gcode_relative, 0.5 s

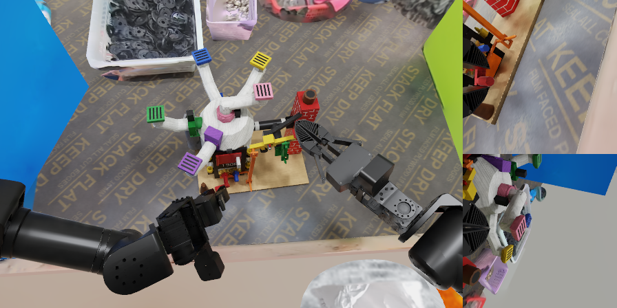R 484 -137 270, 75 66 -8, 65 -71 27, 0. L 419 34 62, 61 -27 -74, -12 90 -43, 22. Camera 146 3 873, 42 0 -91, 0 -100 0

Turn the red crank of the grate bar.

T2 G91 G1 X0.0 Y-0.1 Z-0.8 A-3.8 B-0.5 C0.0 S0.0
